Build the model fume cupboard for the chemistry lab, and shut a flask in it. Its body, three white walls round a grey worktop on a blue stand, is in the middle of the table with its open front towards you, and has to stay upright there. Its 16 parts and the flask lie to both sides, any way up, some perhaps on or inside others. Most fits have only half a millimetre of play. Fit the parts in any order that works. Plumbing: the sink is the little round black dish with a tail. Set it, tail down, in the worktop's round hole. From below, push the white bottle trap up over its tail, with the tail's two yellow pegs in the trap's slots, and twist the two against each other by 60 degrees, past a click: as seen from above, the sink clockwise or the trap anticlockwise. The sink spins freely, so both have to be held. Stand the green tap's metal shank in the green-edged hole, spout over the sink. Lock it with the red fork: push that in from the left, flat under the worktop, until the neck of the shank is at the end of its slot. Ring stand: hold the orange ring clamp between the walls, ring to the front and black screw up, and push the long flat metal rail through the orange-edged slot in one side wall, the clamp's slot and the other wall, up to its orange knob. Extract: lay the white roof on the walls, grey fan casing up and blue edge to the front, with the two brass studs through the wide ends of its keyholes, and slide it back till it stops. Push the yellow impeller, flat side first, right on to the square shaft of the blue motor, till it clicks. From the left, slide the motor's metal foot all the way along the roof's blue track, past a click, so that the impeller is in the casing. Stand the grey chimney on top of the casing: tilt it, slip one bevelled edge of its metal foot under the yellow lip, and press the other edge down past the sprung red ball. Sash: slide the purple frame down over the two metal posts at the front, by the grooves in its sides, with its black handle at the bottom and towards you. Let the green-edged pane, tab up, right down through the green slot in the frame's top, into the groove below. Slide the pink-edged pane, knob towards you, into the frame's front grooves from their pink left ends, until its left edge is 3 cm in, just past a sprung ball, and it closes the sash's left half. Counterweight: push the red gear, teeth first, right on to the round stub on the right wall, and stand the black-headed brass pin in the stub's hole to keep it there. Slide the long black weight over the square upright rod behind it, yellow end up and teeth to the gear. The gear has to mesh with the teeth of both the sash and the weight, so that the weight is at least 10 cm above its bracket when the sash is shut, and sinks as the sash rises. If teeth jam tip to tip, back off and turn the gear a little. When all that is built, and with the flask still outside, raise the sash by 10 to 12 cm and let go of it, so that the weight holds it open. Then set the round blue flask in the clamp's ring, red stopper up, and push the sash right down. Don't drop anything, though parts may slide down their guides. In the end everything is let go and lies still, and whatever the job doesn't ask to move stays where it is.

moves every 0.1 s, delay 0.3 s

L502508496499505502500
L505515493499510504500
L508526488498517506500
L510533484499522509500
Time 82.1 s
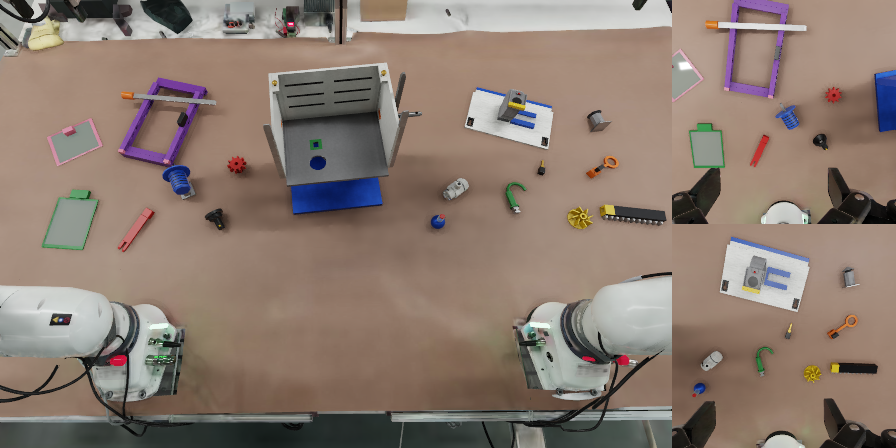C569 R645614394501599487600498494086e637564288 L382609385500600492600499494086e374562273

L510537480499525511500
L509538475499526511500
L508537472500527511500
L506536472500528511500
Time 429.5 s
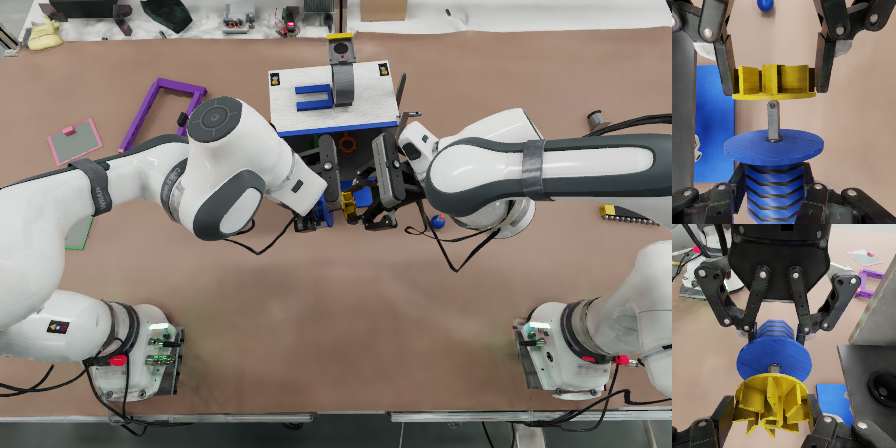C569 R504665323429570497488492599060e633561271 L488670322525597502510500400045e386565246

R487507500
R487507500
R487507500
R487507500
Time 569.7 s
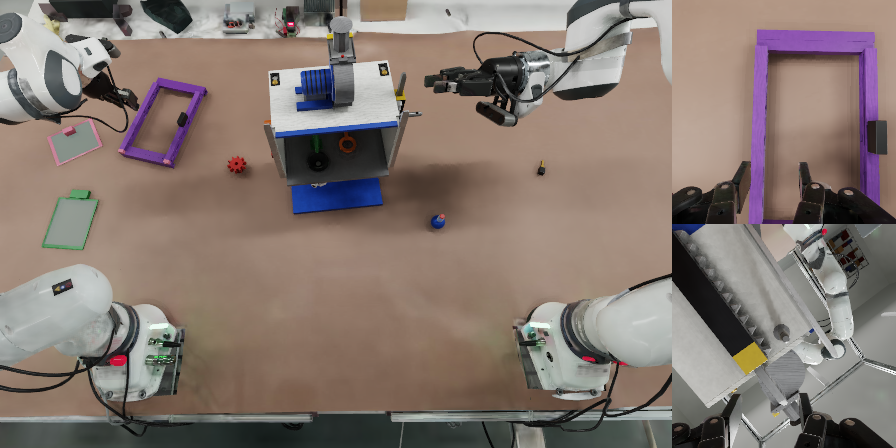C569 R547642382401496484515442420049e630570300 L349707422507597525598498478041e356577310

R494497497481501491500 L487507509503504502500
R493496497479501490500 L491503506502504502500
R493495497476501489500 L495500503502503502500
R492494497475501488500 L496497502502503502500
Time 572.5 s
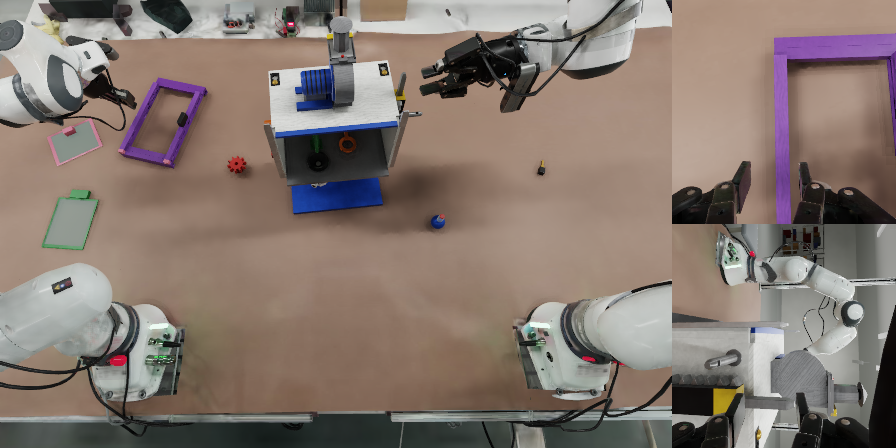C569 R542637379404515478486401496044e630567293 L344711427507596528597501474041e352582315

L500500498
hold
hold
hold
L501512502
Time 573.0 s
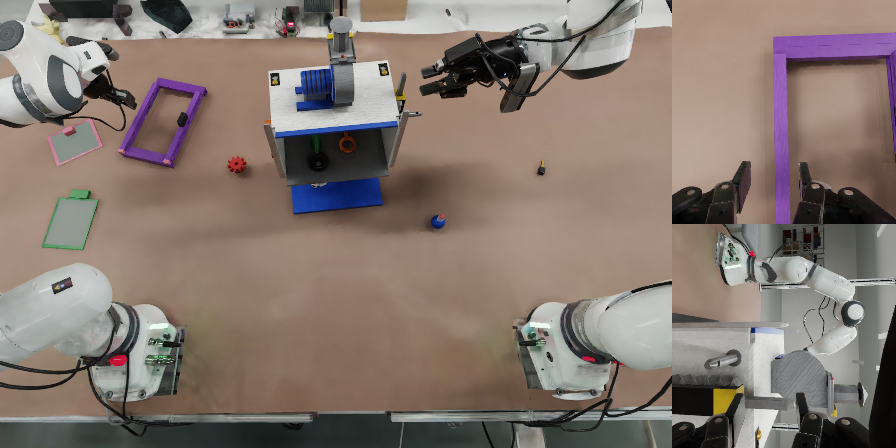C569 R542637379404515478486401496044e630567293 L344711427507596528597501474041e352582315

L503523505
L502523506
L502529511
L502532515
L502533518
L503531520
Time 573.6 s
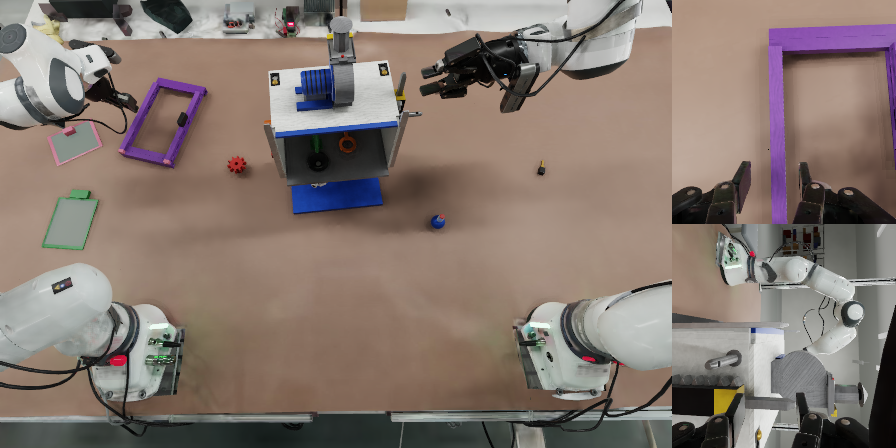C569 R542638379404515478486401496044e630567293 L345714425507596526596500474041e352582315

L502525520
L501521521
L499519520
L499519520
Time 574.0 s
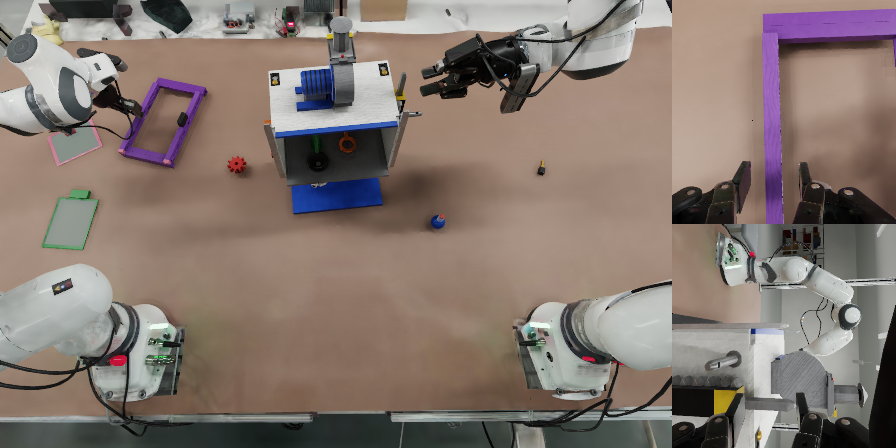C569 R542637379404515478486401496044e630566293 L345720425508596526596500473041e351585318

L499520520
L500521519
L500521519
L500518518
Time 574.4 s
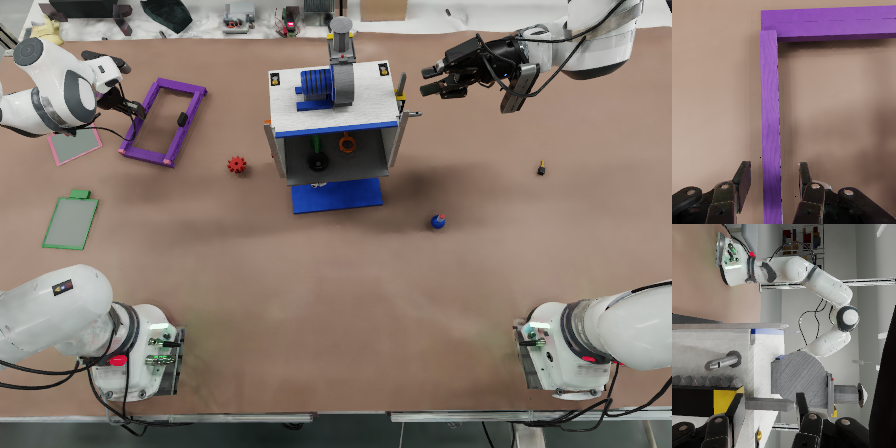C569 R542637379404515478486401496044e630566293 L346723426508596526596499473041e351587320

L499515518
L499512517
L499511516
L499511516
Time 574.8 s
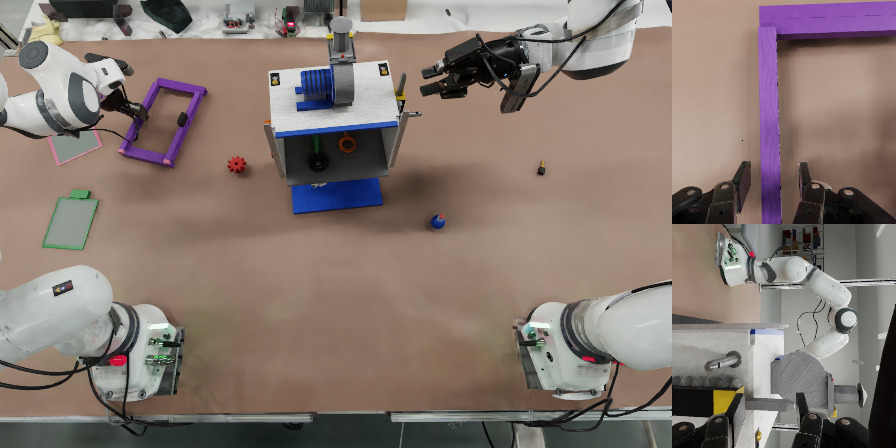C569 R542637379404514478486401496044e630566293 L346725427508596526596499473041e351589322

L499511515
L500510514
L500509510
L500505506
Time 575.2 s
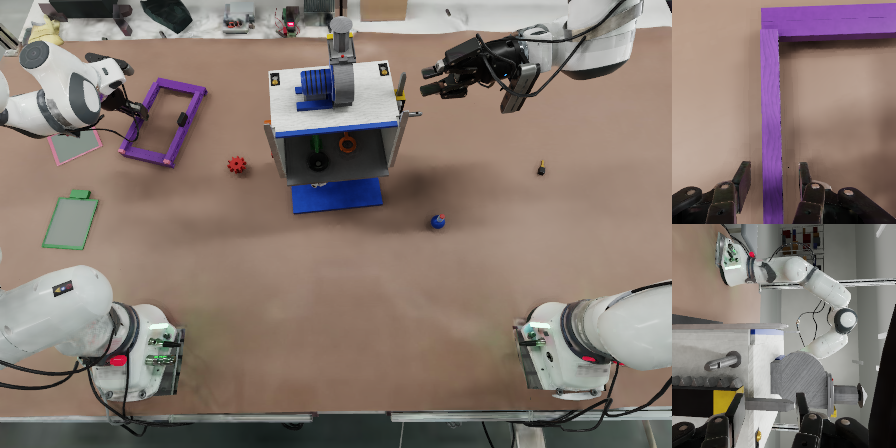C569 R542637379404514478486401496044e630566293 L346726429507596527597500474041e351590323

L499501502
L498497499
L499496498
L500496497
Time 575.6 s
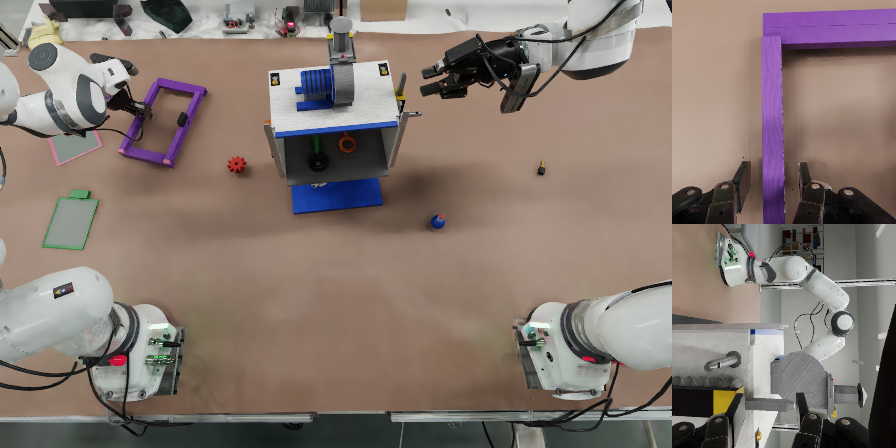C569 R542637379404514478486401496044e630566293 L346729432507596528597500474041e351593326

L500496496
L500497496
L500497496
L500497496
L500497496
L500497496
L500498496
L501499495
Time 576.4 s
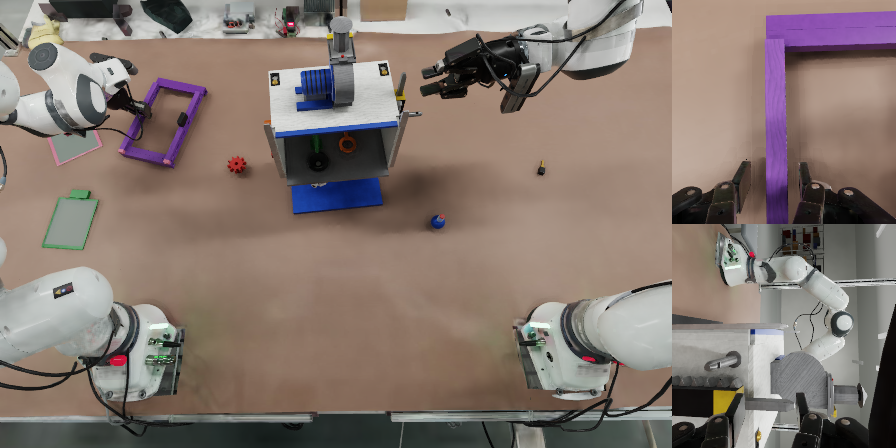C569 R542637379404514478486401496044e630566293 L346729432507596528597501474041e351593326

L501500495
L501500496
L500500498
hold
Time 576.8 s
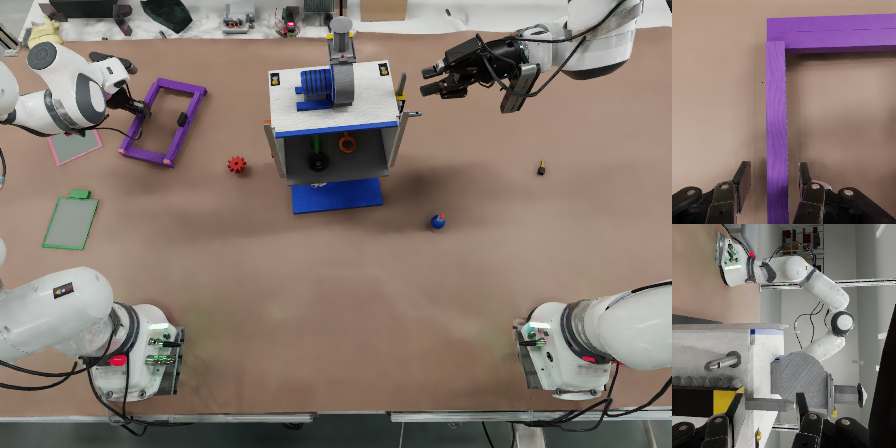C569 R542637379404514478486401496044e630566293 L346728432507596528597501474041e351593326

hold
hold
hold
L501500500500500499460
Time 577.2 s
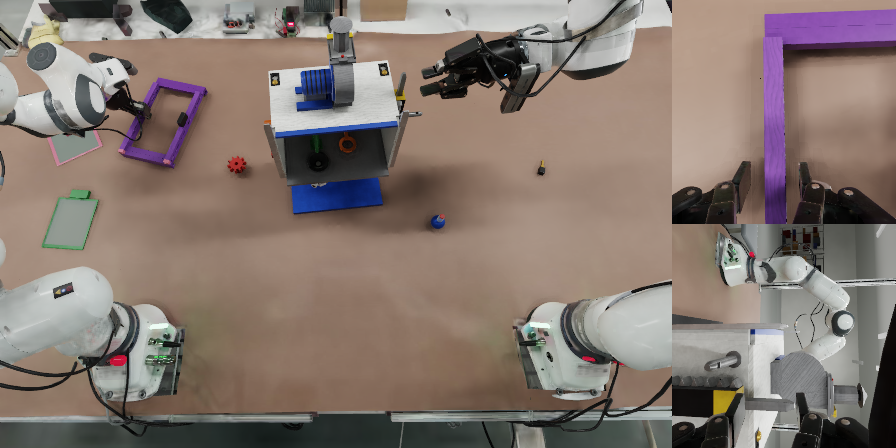C569 R542637379404514478486401496044e630566293 L346728431507596528597501474041e351592325

L501500501500500499460
L501500501500500499461
L501500501500500499477
L500500501500500500484
L500500501500500500484
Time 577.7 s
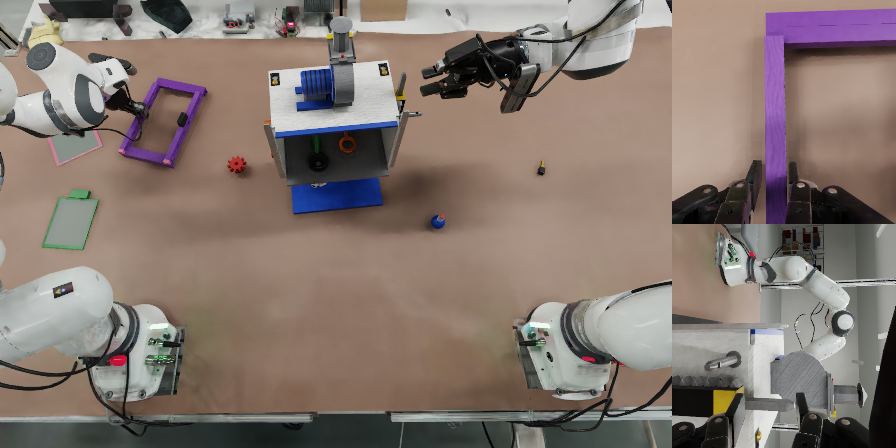C569 R542637379404514478486401496044e630566293 L346728431507596527597500475017e351592325

L501500501500500500484
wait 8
L501488501
L502476500500501500490
L510460495499507503490
L517447489499511506490
L526435481498517510490
L532430472497521513490
